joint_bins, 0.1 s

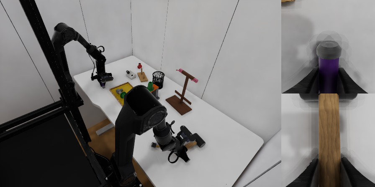R joints -8 98 -20 7 -20 -6, 296 -354 20, 58 -11 -81, -17 -98 1, 22. L joints 6 96 -37 6 35 100, 222 340 17, -6 6 -100, -98 17 7, 17. Camera -83 -512 696, 46 59 -67, 79 -61 0

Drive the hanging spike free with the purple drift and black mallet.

129 127 127 135 130 122 0 128 128 128 128 128 128 0
